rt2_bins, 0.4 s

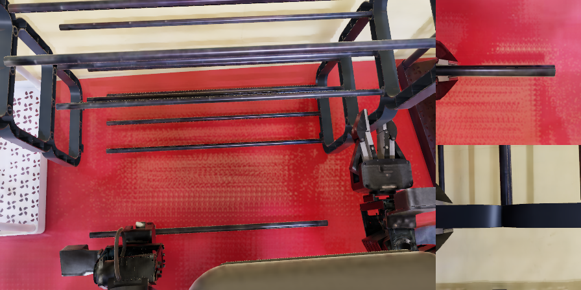R 342 -218 259, 100 0 1, 0 -100 -4, 23. L 178 196 40, 29 0 -96, 96 0 29, 12. Camera 164 50 902, 22 -1 -97, -5 -100 0

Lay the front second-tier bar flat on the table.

0 128 128 128 128 128 128 255 125 128 118 128 139 128 255
